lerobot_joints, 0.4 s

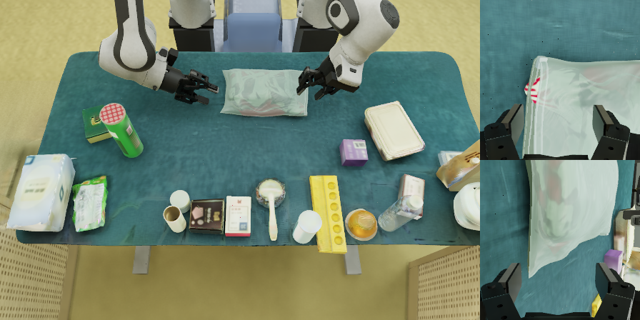R joints -11 21 -2 -138 71 114 67, 437 -160 78, 5 87 -50, 3 50 87, 62. L joints 3 7 -9 -146 -46 147 -12, 438 152 89, 0 -41 -91, 1 -91 41, 58. Camera 1098 -63 943, -45 0 -89, 0 100 0
{"right_j1.pos": -10.8, "right_j2.pos": 21.1, "right_j3.pos": -1.8, "right_j4.pos": -138.3, "right_j5.pos": 70.8, "right_j6.pos": 114.1, "right_j7.pos": 67.3, "right_grip.pos": 73, "left_j1.pos": 3.0, "left_j2.pos": 6.7, "left_j3.pos": -9.1, "left_j4.pos": -146.2, "left_j5.pos": -45.7, "left_j6.pos": 146.8, "left_j7.pos": -11.8, "left_grip.pos": 68}

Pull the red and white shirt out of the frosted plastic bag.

{"right_j1.pos": -10.2, "right_j2.pos": 24.5, "right_j3.pos": -0.8, "right_j4.pos": -137.1, "right_j5.pos": 73.0, "right_j6.pos": 115.5, "right_j7.pos": 65.2, "right_grip.pos": 73, "left_j1.pos": 2.8, "left_j2.pos": 10.1, "left_j3.pos": -9.9, "left_j4.pos": -145.4, "left_j5.pos": -48.3, "left_j6.pos": 149.4, "left_j7.pos": -9.2, "left_grip.pos": 68}
